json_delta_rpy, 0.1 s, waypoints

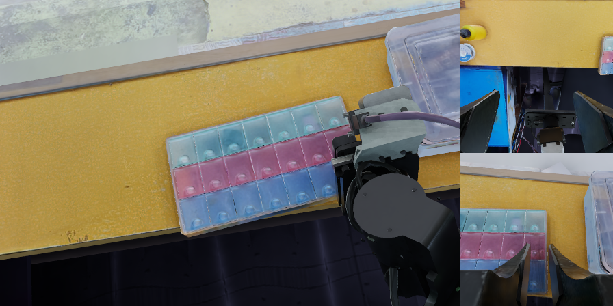R 270 -110 63, 95 10 -28, 10 -99 1, 22. L 280 303 316, 49 3 -87, 1 -100 -3, 87. Camera 3 -7 712, 39 5 -92, -13 -99 -10

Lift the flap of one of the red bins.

{"right": {"position": {"x": 7.5, "y": 15.0, "z": 8.8}, "rotation": {"roll": 3.3, "pitch": -2.3, "yaw": -0.9}, "grip": 0.24}}
